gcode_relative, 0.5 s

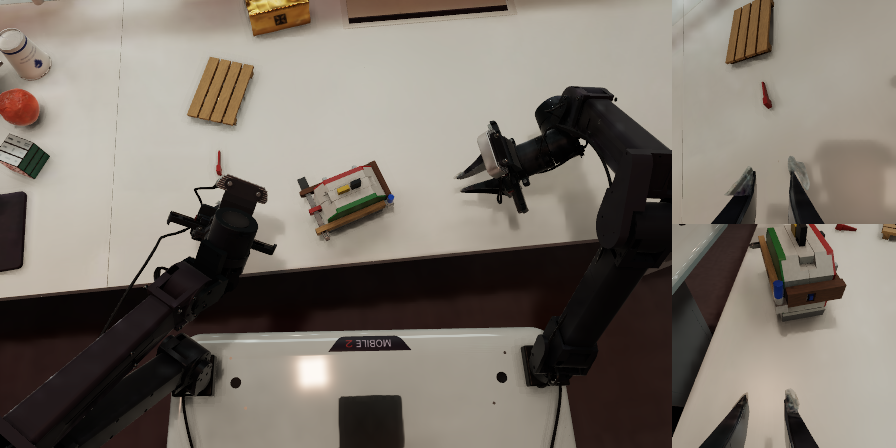R 316 -185 95, -15 84 -52, 98 18 0, 21. L 262 240 122, 77 12 -63, -23 -87 -44, 22. Camera -36 55 902, 33 0 -95, -3 -100 -1

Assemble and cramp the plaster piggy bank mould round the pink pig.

T1 G91 G1 X0.0 Y0.0 Z0.0 A0.0 B0.0 C0.0 S21.7
T2 G91 G1 X0.9 Y22.7 Z-26.1 A-17.3 B-6.2 C10.6 S23.0
